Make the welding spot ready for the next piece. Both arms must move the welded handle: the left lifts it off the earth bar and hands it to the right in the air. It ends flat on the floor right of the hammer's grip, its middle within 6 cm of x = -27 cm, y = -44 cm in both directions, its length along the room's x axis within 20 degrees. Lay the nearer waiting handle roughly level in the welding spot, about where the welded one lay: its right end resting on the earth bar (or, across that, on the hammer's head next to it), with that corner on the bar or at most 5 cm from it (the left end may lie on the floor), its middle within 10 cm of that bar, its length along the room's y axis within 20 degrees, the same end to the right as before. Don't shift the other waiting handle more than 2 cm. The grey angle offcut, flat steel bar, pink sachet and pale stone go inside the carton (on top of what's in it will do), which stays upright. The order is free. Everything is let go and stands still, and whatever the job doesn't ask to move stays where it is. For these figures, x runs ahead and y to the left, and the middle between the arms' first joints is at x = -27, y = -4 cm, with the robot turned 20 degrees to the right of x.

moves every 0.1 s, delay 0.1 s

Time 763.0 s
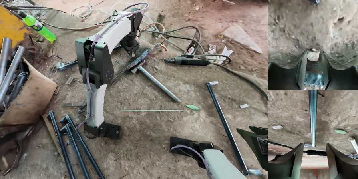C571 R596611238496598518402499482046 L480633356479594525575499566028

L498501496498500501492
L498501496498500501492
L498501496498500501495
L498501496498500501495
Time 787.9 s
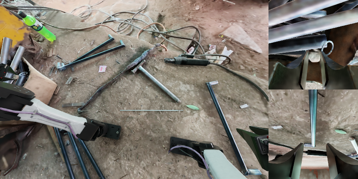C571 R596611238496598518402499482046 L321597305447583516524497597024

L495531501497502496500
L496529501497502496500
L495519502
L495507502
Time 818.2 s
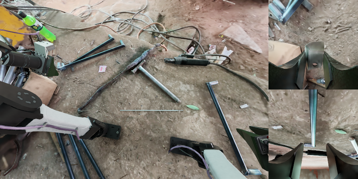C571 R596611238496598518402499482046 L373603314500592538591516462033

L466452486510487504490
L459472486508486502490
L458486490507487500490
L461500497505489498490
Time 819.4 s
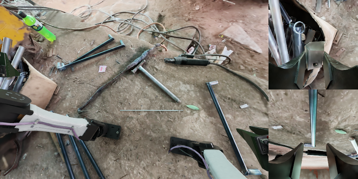C571 R596611238496598518402499482046 L340586305475585547595530497033

L466504501504492501490
L468514500503492499490
L469521501502492498490
L472520501501493498490
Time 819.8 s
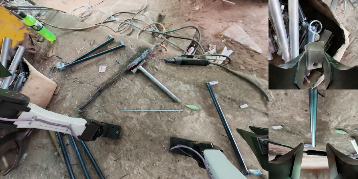C571 R596611238496598518402499482046 L329586304469582547594532506033

L480528499499495496490
L489529500498497495490
L493528501498498495490
L494524501498498496490
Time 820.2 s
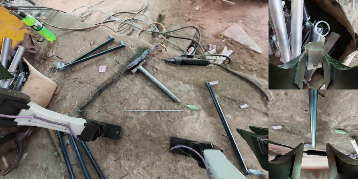C571 R596611238496598518402499482046 L324592304469584545595530510033

L495524501498498496490
L495524501498498496490
L496525501498498495490
L496527501497499495490
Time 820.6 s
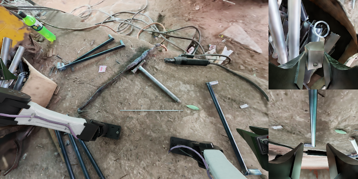C571 R596611238496598518402499482046 L324594304471585544596528510033

L496527501497499495490
L497524500497499495490
L498521500498499496490
L498517500498499497490
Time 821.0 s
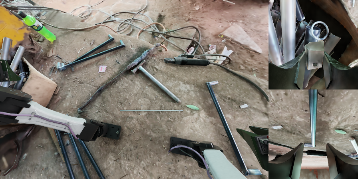C571 R596611238496598518402499482046 L324599304474587543597524509033

L497514500498499497490
L497514500499499497490
L497514501499499498490
L498513500
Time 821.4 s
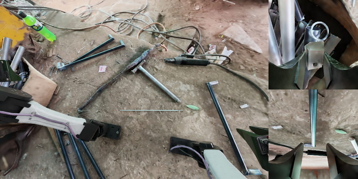C571 R596611238496598518402499482046 L323600304475587542597524509033

L499513500
L498512500
L498512500
L497508501
L498504501
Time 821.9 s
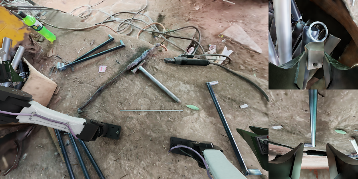C571 R596611238496598518402499482046 L324603304476588541597522509033

L497500501
L498498501
L498497501
L499497500
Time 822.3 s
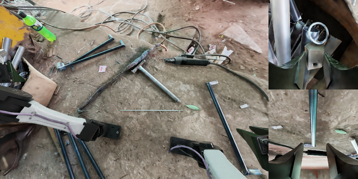C571 R596611238496598518402499482046 L323604304476588541597522510033

L500497500
L500498500
L500498500
L500498500
L500498500
L500498500
L500498500500500500517
L500498500500500500517
L500498500500500500516
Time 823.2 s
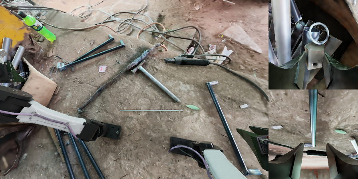C571 R596611238496598518402499482046 L323604304476588541597522510040

L500498500
L500498500
hold
hold
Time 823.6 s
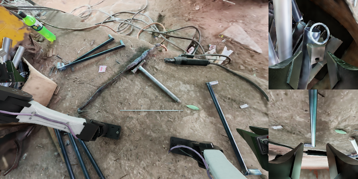C571 R596611238496598518402499482046 L323603304475588542597523510049

L501479499503500505500
L501456499506499510500
L503434500509500516500
L505414501512500521500
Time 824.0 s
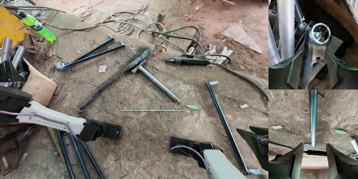C571 R596611238496598518402499482046 L322601304473587542596525510049

L504426501510500518500
L520438508507501513500
L537454514503501506500
L547467516501501501500
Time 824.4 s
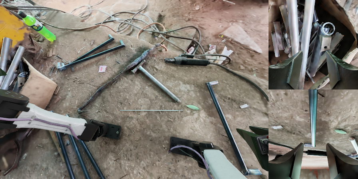C571 R596611238496598518402499482046 L324581304461578549592538514049

L556473518499502498500
L558480512497502496500
L543487503497500496500
L542493501496499496500
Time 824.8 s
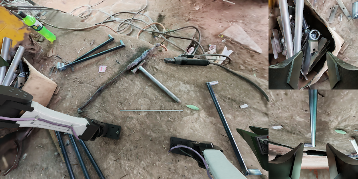C571 R596611238496598518402499482046 L337574311463578550592537510049

L545495502496499496500
L553494505496500495500
L544490505498501497500
L543492503498501497500
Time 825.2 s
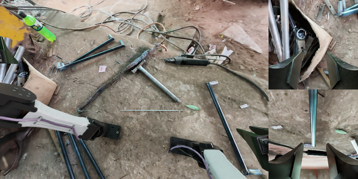C571 R596611238496598518402499482046 L349575315467582547594533508049

L544498501497500496500
L550503502495500495500
L541499502497500496500
L541501502497500496500
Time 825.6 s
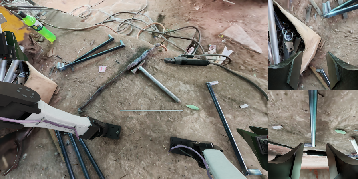C571 R596611238496598518402499482046 L360576318472585545596529505049

L540505500497500496500
L546511500495500496500
L538505501497501497500
L536506502497501498500
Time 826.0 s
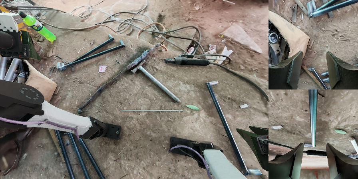C571 R596611238496598518402499482046 L371581321478589540597523502049

L534509501497500497500
L539516501495500496500
L531509503497500498500
L531509504498500498500
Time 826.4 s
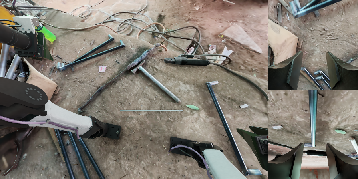C571 R596611238496598518402499482046 L381587323484592535598518499049

L531511504499500499500
L536518504498500498500
L530511505
L529508507501501500500
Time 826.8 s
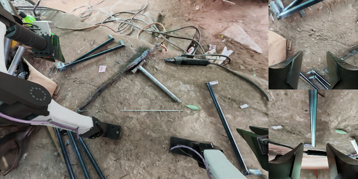C571 R596611238496598518402499482046 L391594324489595529599513497049

L528509507502500500500
L534515507500500499500
L529509506
L528509507501501499500
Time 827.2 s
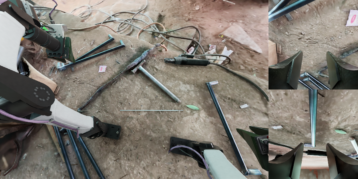C571 R596611238496598518402499482046 L400600327492596527599510495049

L528514507500501499500
L535522507498501497500
L529518505498501498500
L529521506497501498500
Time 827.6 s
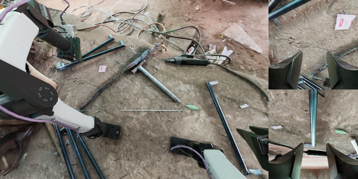C571 R596611238496598518402499482046 L409604330494596526599508493049

L530527506496501497500
L534533506494501496500
L530530504494502497500
L526526504495501497500
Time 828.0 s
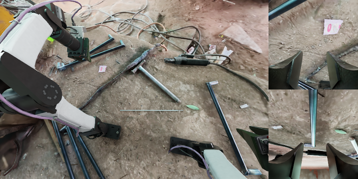C571 R596611238496598518402499482046 L417610332497597523600505491049

L521522502497501498500
L521521502497501498500
L520521500496501498500
L518519500496501498500
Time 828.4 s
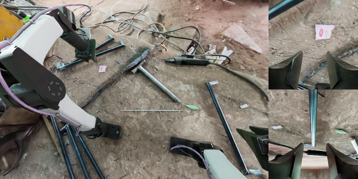C571 R596611238496598518402499482046 L423614334499598521600503491049

L515517498496501498500
L514515498497501498500
L514514498497501498500
L514515498497502498500
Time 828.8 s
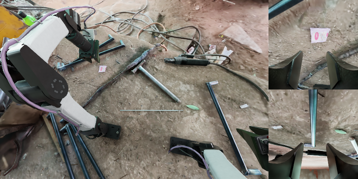C571 R596611238496598518402499482046 L425617335500598520600502491049

L514516497497502498500
L512514496497502498500
L510512495497501498500
L509511495497501498500
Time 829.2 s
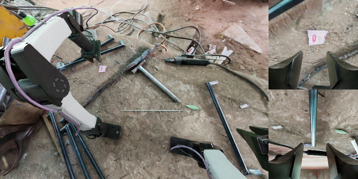C571 R596611238496598518402499482046 L427618336500598520599502490049

L509510495497501498500
L509510495497502499500
L509510495497502499500
L508509495497502499500
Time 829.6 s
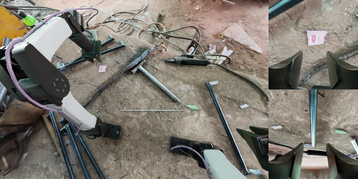C571 R596611238496598518402499482046 L428619336500598519599502490049

L504506496
L501502498
hold
hold
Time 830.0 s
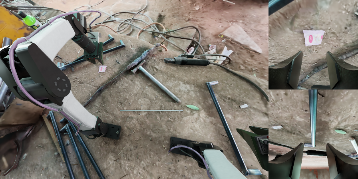C571 R596611238496598518402499482046 L429621335501599517599501489049

hold
L499510504500500499525
L498519509500500499525
L497519509500500500515
L498521506
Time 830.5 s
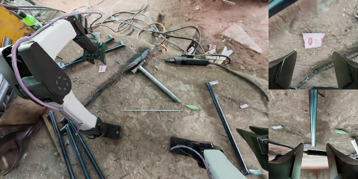C571 R596611238496598518402499482046 L429624336501599516599501489073

L498517504
L498516503
L498512504
L498511502
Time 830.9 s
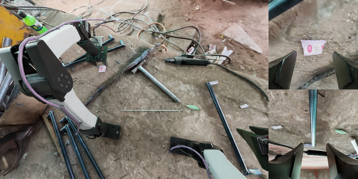C571 R596611238496598518402499482046 L429630336501599516599500489073

L498509501
L498509499
L499508498
L499507499
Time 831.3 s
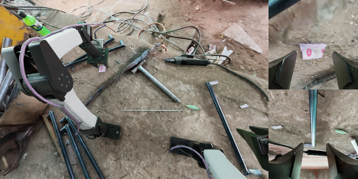C571 R596611238496598518402499482046 L429633335501599515599500489073

L498506499
L498502501
L498500502
L498500502
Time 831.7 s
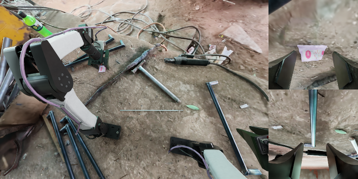C571 R596611238496598518402499482046 L429635334501599515599500489073

L498500502
L498500502
L498500502
L498500502
L498500502
L498500502
L498500502
L498500502
L498500502
L498500502
L498500502
L498500502502500500460
L498500502503500500460
L499500501502500500460
L499500501502500501462
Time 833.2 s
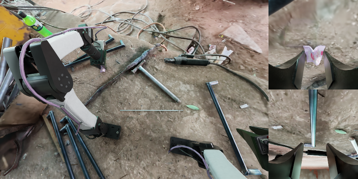C571 R596611238496598518402499482046 L430635335502599516599500489033

L498501500501500501471
L498501500501500501474
L498501500500500501474
L498501500500500501475
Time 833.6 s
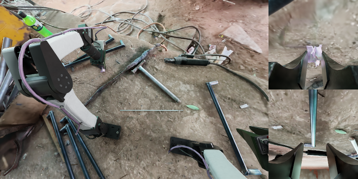C571 R596611238496598518402499482046 L430635335502599517599500489026

L498501500
L498501500
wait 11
L497486499
L495471499501499501490
L489451496501496500490
L484432495502494500490
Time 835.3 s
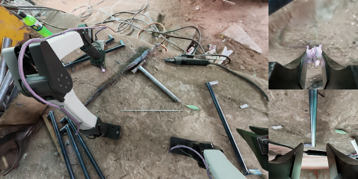C571 R596611238496598518402499482046 L430635335502599516599500489026

L470420490505488500490
L476434487504489500490
L471438479503485498490
L470450476502484498490
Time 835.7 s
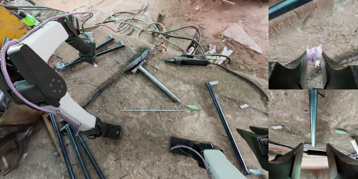C571 R596611238496598518402499482046 L422620335500598521600500498026

L465453475503482497490
L465454476505482498490
L468454479506483498490
L470455481507483498490
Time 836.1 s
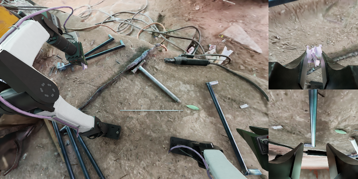C571 R596611238496598518402499482046 L409613328497598521599499516026

L472456482507484498490
L470456481507483498490
L469455480508482499490
L471456481508483499490
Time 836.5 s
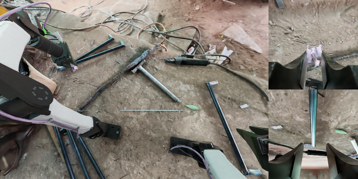C571 R596611238496598518402499482046 L398607324494597524594498533026

L471457480508483500490
L470457480508483500490
L473459481508484500490
L471460481508483501490
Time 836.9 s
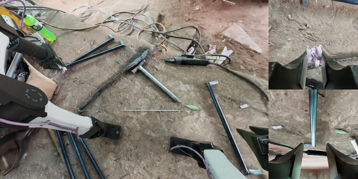C571 R596611238496598518402499482046 L386601318489596527587496550026

L471461480508482501490
L474463482508483501490
L471465481508482501490
L470468481508482501490
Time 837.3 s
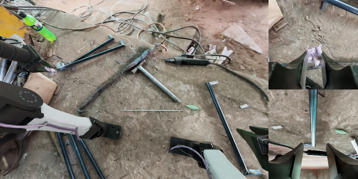C571 R596611238496598518402499482046 L374596313482594530576494564026

L473471483507484501490
L470474483506483501490
L468477483506482501490
L470482485505483501490
